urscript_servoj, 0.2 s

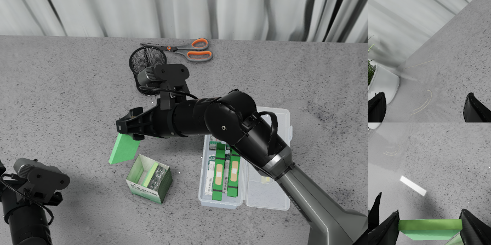R joints 40 108 -114 29 56 11, 324 122 218, 26 74 -62, 47 -65 -59, 55. L joints -40 46 -33 75 66 -38, 252 350 184, 86 44 -25, 7 -59 -80, 74. Camera 3 5 859, 45 4 -89, 4 -100 -2
servoj([0.6951, 1.8837, -1.9910, 0.4999, 0.9749, 0.1935]) # right
rq_move(113) # right
servoj([-0.6912, 0.8019, -0.5768, 1.3169, 1.1527, -0.6651]) # left
rq_move(66) # left

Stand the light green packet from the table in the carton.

servoj([0.7293, 1.8224, -1.9186, 0.4242, 0.9166, 0.0309]) # right
rq_move(128) # right
servoj([-0.6972, 0.8063, -0.5755, 1.3413, 1.1546, -0.6620]) # left
rq_move(65) # left
